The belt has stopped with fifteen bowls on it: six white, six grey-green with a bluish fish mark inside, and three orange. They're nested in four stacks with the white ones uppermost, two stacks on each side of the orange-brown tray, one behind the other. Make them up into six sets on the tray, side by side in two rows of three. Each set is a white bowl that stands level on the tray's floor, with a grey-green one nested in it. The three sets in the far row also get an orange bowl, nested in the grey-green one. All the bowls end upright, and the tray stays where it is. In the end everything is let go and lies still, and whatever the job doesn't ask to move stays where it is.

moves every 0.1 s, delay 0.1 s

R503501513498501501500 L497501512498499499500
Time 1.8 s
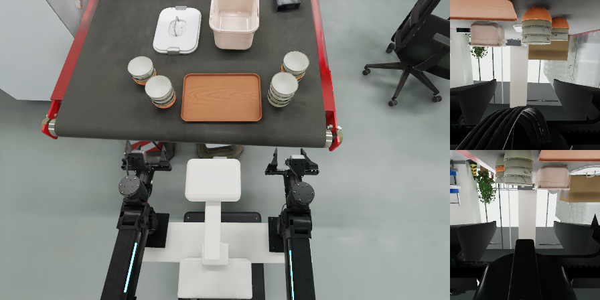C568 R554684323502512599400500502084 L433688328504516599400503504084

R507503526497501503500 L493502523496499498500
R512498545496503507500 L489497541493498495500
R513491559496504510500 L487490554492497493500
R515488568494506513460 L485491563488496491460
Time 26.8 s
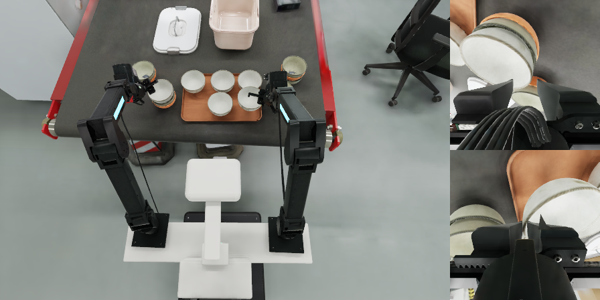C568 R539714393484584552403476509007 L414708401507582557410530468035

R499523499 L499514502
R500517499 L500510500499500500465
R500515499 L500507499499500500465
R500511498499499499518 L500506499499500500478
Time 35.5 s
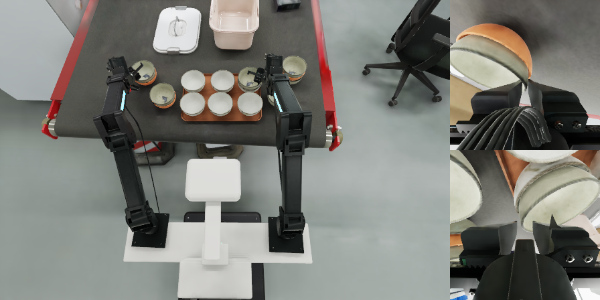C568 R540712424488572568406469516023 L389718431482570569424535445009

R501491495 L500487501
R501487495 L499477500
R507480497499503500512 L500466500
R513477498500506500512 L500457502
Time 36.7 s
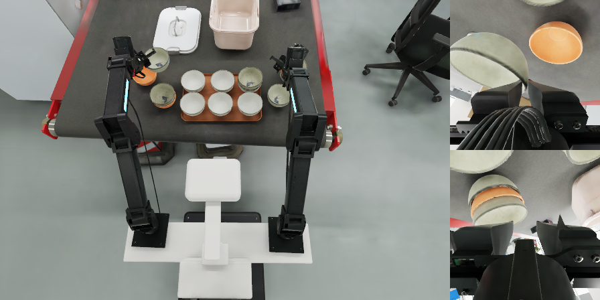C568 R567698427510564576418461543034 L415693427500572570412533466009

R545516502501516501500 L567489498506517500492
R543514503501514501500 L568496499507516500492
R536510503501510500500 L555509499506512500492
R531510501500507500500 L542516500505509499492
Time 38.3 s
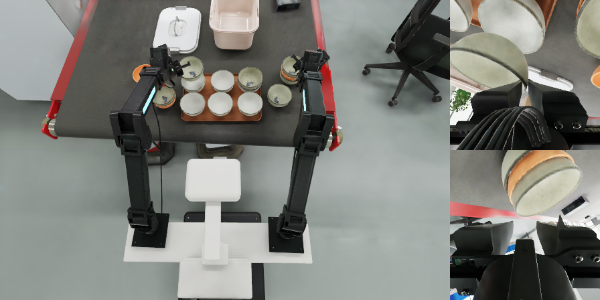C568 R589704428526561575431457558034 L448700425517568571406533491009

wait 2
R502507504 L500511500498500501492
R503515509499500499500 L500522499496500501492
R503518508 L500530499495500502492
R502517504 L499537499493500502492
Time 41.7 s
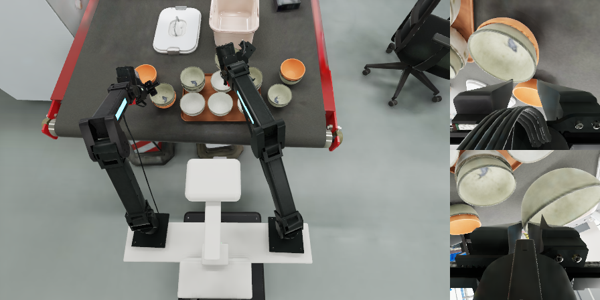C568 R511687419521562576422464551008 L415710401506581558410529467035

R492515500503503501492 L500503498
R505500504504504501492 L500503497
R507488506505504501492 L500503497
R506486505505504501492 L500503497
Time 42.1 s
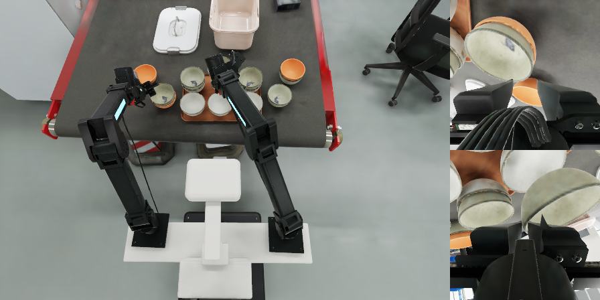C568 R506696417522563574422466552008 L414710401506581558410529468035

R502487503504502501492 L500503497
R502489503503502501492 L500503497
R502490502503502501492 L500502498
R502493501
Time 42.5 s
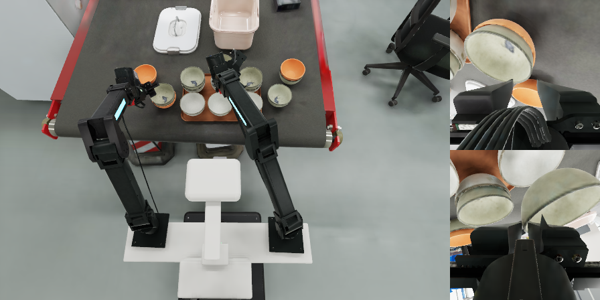C568 R507694418523561576423464552008 L414711400506582558410529468035

R502498500
hold
hold
hold
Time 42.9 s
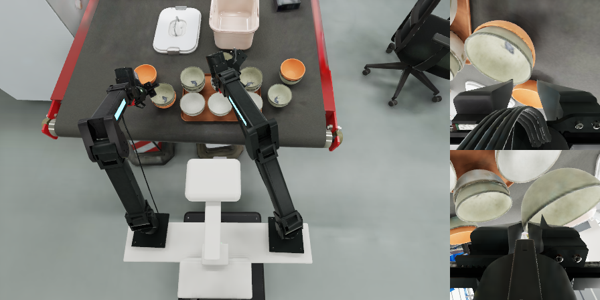C568 R507693418523560576424463553008 L414711400506582557410529468035

hold
R501511500499500500492 L500508502499499500500
R501523500498500501492 L500516503
R501532500496500502492 L501519504
R500536500495500504492 L500520503
R499535500495499504492 L500516502
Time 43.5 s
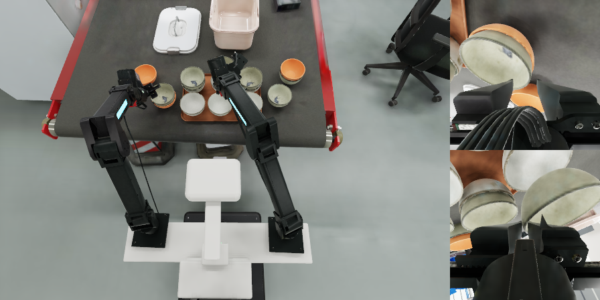C568 R508700418523563574424463554008 L414715400505582557410528468035

R498534499496499503492 L500514501
R498528500497499502492 L500509501499499500465
R497523501 L500507501499499500465
R498518501 L500505500499499500478
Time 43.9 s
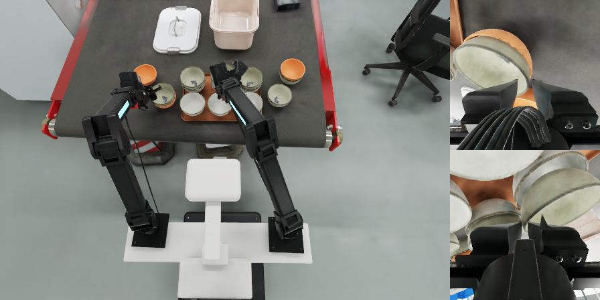C568 R508710417522566572425464556008 L414718401504582556410527467015

R499515500 L501504501500500499493
R499511500499499501516 L501503501500500499494
R499507500499499501516 L502503501500500499494
R498506500499499500512 L501496501
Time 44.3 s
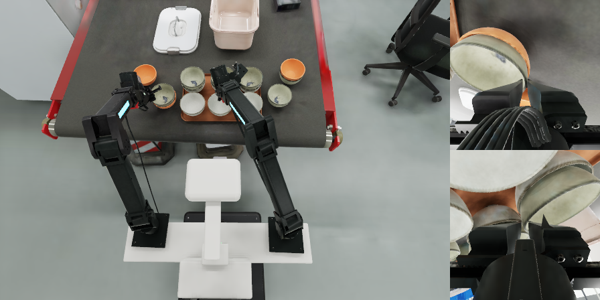C568 R508713418521566572426462556016 L414718400504583556410527467007

R499509497 L501490501
R500498496497499499500 L501482500
R501488495497499499500 L501473501
R502471495497498499500 L501466502
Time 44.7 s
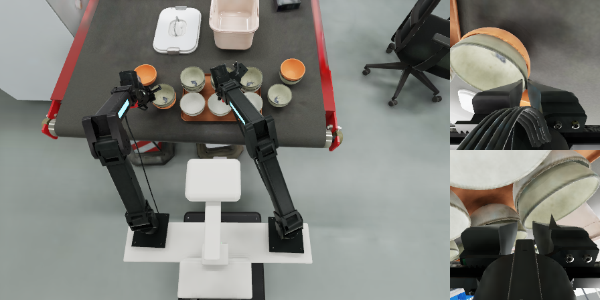C568 R508712418521565573426462555022 L414718400504584554410526466007

R502459496497498500500 L500461503503501499494
R523466491495495500513 L500456503503503500494
R543479485492492500513 L501452501502506500494
R558503485490489500508 L509447498502509500494
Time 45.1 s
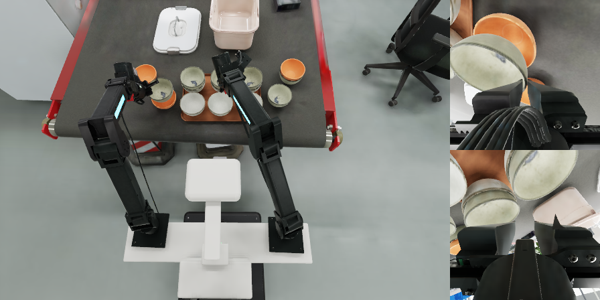C568 R512696416518567572425462554031 L414706400505584554409526467007

R562519486491487500500 L517446496502511500494
R558530486490485501500 L534463494502512500494
R552530486490484502500 L546479492501513500494
R553526486491484502500 L552495492501514499494
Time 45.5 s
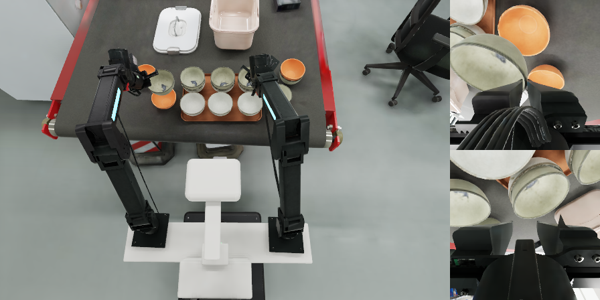C568 R538701411509575566420466549035 L421692399511584553406525479007

R555526486491484501500 L551503492501513499494
R555527485491484501500 L545507494502511500494
R554529484491485502500 L542508497504510500494
R546530483492488502500 L532509499504507500494
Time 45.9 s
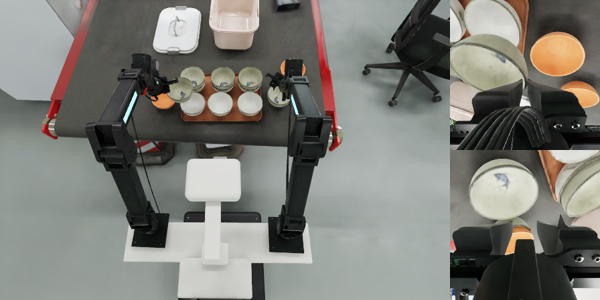C568 R559707407499579561414468540035 L438696395519586548404526492007

R538526485494490502500 L523510501504504500494
R516515492497493501500 L511502503504502500494
R501509496498495501500 L503495504504500500494
R492505498498496501500 L499491505504500499494
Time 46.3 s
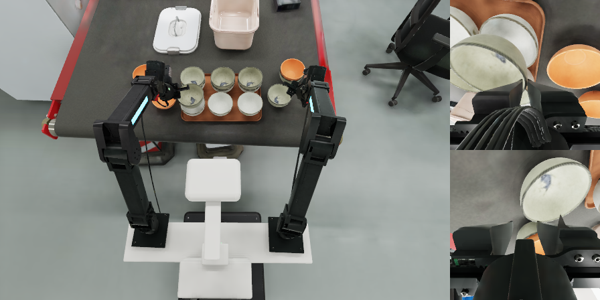C568 R576715402494583555412470535035 L449703394522585548403525499007

R493505498498497502500 L499492504
R495505498498497502500 L499492503
R495505498498498502500 L501492503
R497504498 L501493502
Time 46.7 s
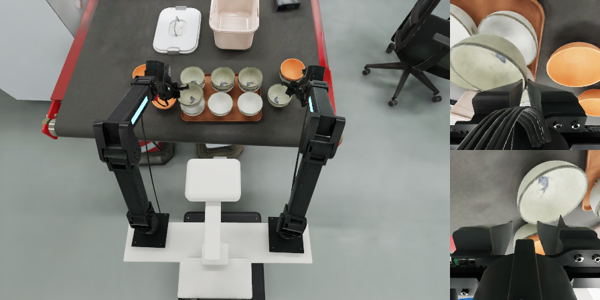C568 R575715402492584554411469534035 L448702394521585549403525499007

R499502499 L501494501
L500496501
hold
hold
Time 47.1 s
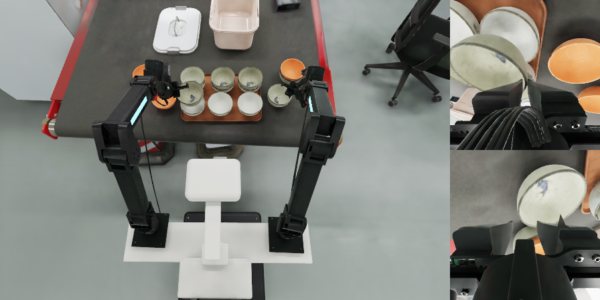C568 R574716402491584554411469533035 L448701395522584550403526500007

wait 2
R499508501 L500510500499500501494
R498516502 L500520500499500502494
R498520502 L500527500498500504494
R498519501 L499531500498499504494
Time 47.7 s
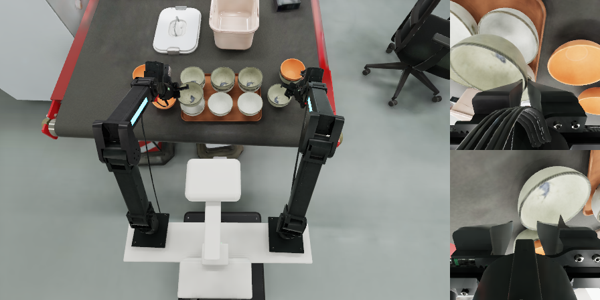C568 R574719402491584553411469533035 L448704395522584550403525500007

R499513501 L499528501498499503494
R499510501 L498523502
R499506500500500500464 L498518501
R499504499500500500464 L498515500
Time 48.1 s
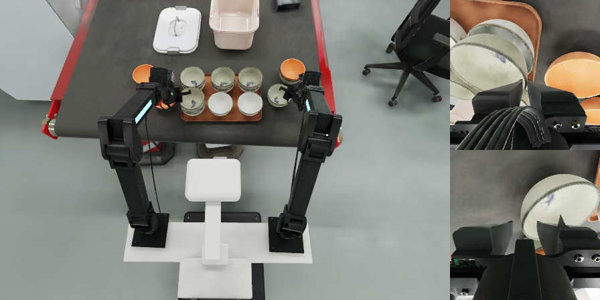C568 R574724402490584554411469533028 L448711395520585549403523499007

R499502499500500500478 L499511500499500502518
R499501499500500500493 L499509500499500502518
R499501499500500500493 L498508499499500502513
R499502499500500500493 L498509497
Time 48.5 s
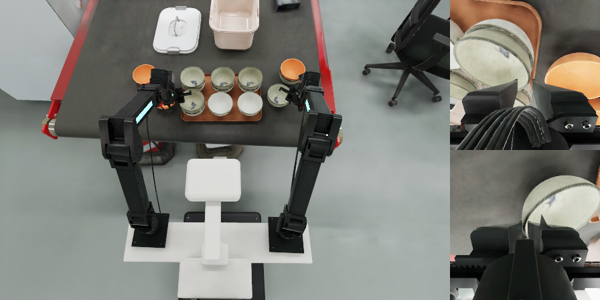C568 R574724402491584554411469533008 L449712396520584551403523500022

R499490499 L498505496497499502500
R500479499 L497500496497499502500
R500457499500499500493 L497493496497499501500
R501436503503497499493 L497488497
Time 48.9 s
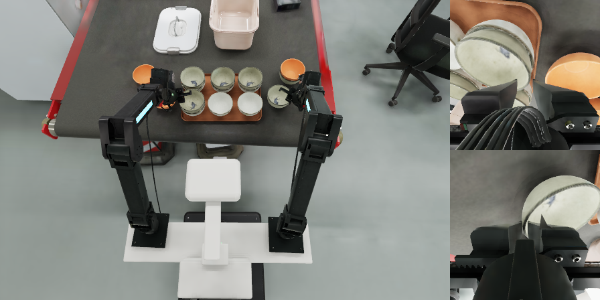C568 R574722401490586551411470534008 L449712395520584550403523500023

R500423505504493499493 L495483497500498501512
R498423502503490500493 L493481498501496500512
R476441496501487500493 L483484499503493500508
R456457493500485500493 L474487500504490499500
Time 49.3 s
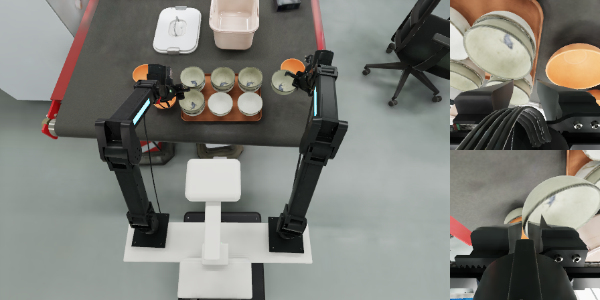C568 R574697403488584553408471526008 L448705395520583552403524499034

R436483494501483500493 L466498502506488498500
R430499495502482501493 L463507503507486498500
R432508497503483500493 L464514504508485497500
R435510499504484500493 L466515505509485497500
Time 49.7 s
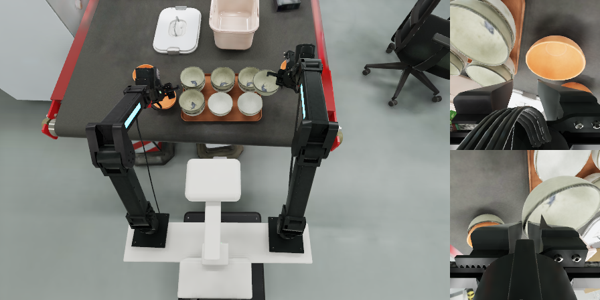C568 R551694400478585547404472506008 L436705396515578561405528487035

R435507500504485500493 L466514506510485497500
R435506500505485500493 L465514506510485498500
R435509500504486500493 L466514506509487498500
R436514499503488500493 L468515505507489498500
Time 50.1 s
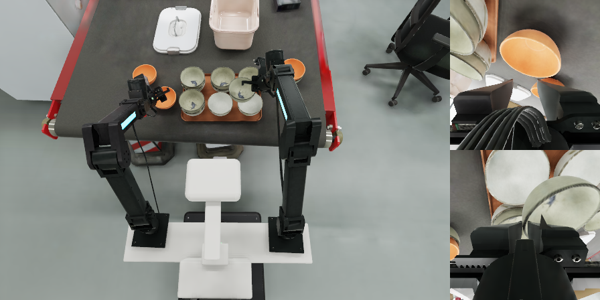C568 R529698398471585544404473488008 L426709397508571570409534476035

R444511500502492500493 L474517502503492499500
R452504502503494501493 L478516501501494500500
R474497505504498501493 L488512500500497500500
R491493506503501501493 L494509499
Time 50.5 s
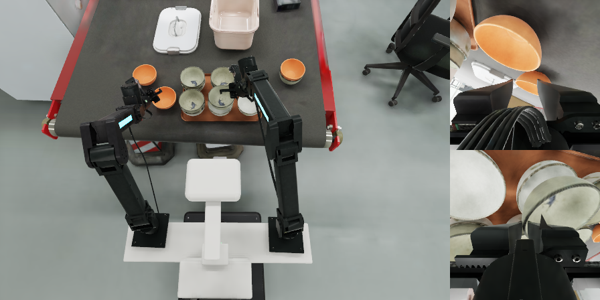C568 R506706396466585539407475474008 L416713399501565576412537470035

R501492507503502501493 L499508498
R502492506502502502493 L499508498
R500493505502501502493 L498508497
R498493504502500502493 L498509497
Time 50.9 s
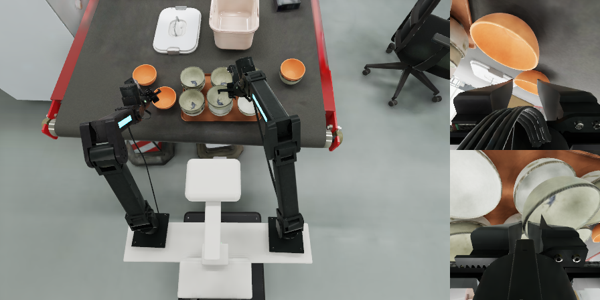C568 R505706397467585540406476475008 L415713399502564576412538470035

R498493503 L498507498
R499495502 L498503499
R499496501 L499501499
R500497501
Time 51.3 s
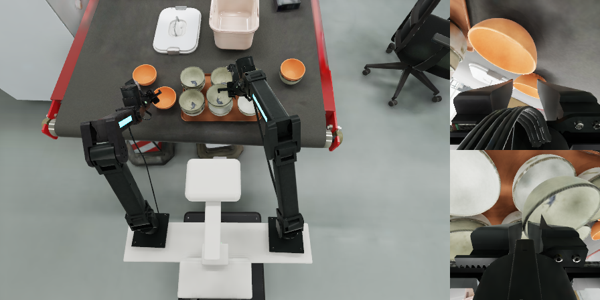C568 R505705397466584541407475474008 L415715399502565576413538469035

R499497500
hold
hold
hold
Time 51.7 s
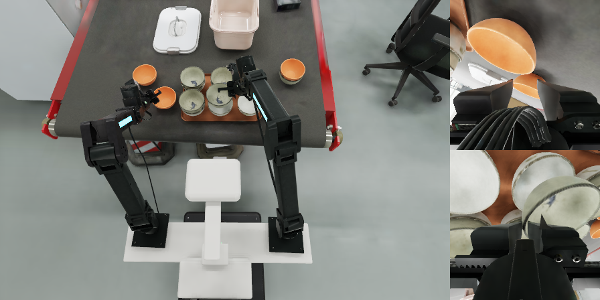C568 R505704397465584542407474474008 L415715399501565576413537469035

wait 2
R501511499 L500509504
R501522499 L500517508
R501527499 L500519509
R501525500 L500515508
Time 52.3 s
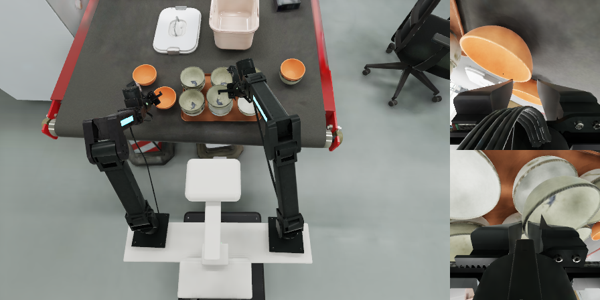C568 R505707397465584542407474474008 L415719399501567575413537468035

R501520501 L500508507
R501516500 L500506505
R501511500500501500517 L500501504502500501464
R501508500499501500517 L501500503502500501464
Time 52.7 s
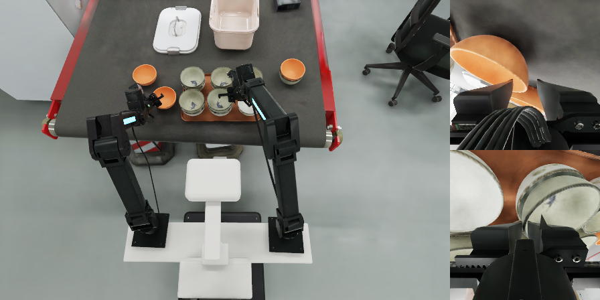C568 R505713397465584542407474474008 L415724401501567575413537468035

R501506499499500500512 L501499502501500500478
R503507497 L501499501501500500494
R505499497498501498500 L501499501501500500494
R505490497498501497500 L501499501501500500494
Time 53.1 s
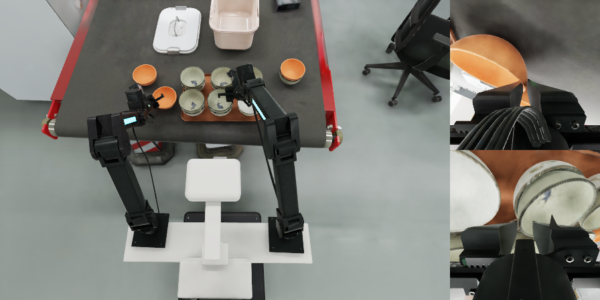C568 R504713398463582543408472474022 L415725401500566575413537468006

R508477499499503498500 L501487501
R511470501501505498500 L501476501
R529475507502510499513 L500454500
R545482513503514499513 L500435501
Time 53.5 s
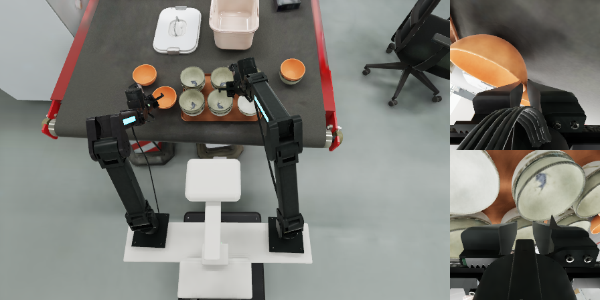C568 R506703398464581546407472476025 L415721400500567574413537468006

R558496518504519500507 L502427500
R562507521505522500500 L504428499
R559512521506523501500 L524444503498500500494
R557511521507524502500 L542456508
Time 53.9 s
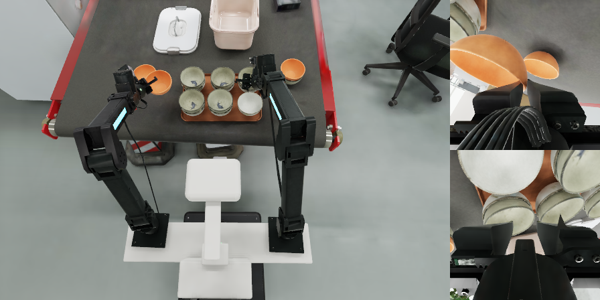C568 R527700405475577558404472497034 L416695402500565576413537468006

R558508523508525502500 L559481513
R560508523508526502500 L563498517498500500495
R560512522507526502500 L561511519497499501494
R560516520506526502500 L561513519497498501494
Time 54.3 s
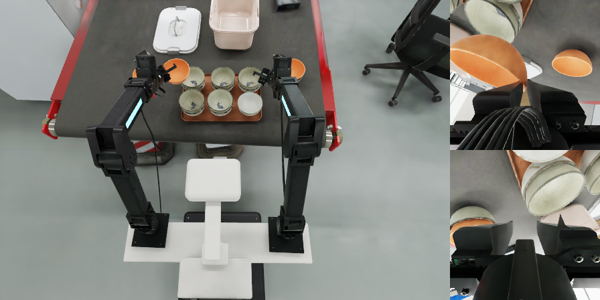C568 R548702414492569572408467522035 L439688408501566575412536470006

R559515520506525502500 L560508520
R559511521507524501500 L560507520
R560509521507521501500 L559510519
R560511520505520501500 L559512519498498500495
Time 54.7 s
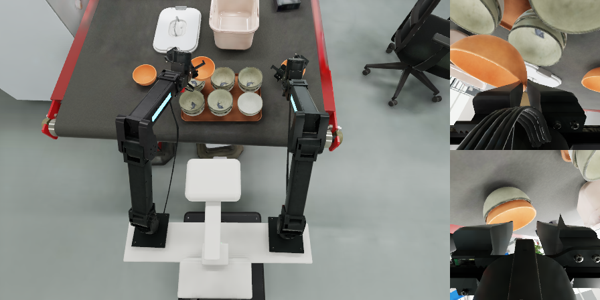C568 R569705422512563577419461544035 L464692416500567574411535469006

R552512516503515501500 L549517515
R544513512501511500500 L539521511
R524511505499506499500 L517514506498498501494
R510510499497503499500 L502505502
